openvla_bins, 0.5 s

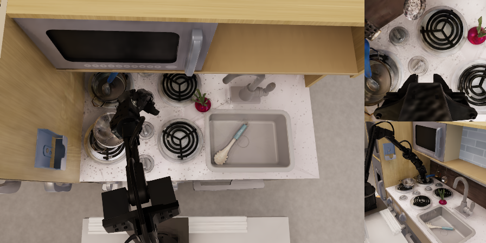R -99 -52 791, 12 -14 98, 84 54 -2, 27. Camera 917, 7 -22 -97

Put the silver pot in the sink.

96 115 127 137 132 125 130
